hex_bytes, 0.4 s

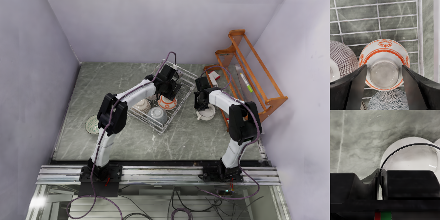R 234 908 561, 0 91 41, 100 2 -4, 5. L 61 841 613, 39 78 49, 79 0 -62, 60. Camera 957, 4 86 52, 100 -4 0

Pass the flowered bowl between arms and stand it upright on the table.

7FF8007FD8057F5808FFF7FD7FF7FB8008008005B6
